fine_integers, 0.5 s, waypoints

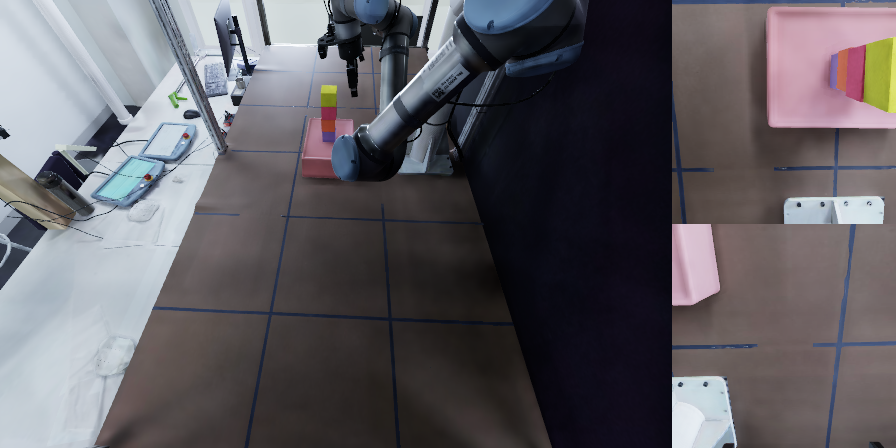R 305 -287 330, -44 1 -90, -2 -100 0, 87. L 346 116 397, -17 0 -99, -2 -100 0, 87. Camera 380 1057 921, 2 -57 -82, -100 -4 0
30497,-28706,32982,-30582,297,7141,8726,34601,11620,39722,-31274,292,2699,8688

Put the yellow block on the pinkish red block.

30494,-28710,32981,-30576,283,7134,8760,33039,13259,39973,-31268,282,2705,8752
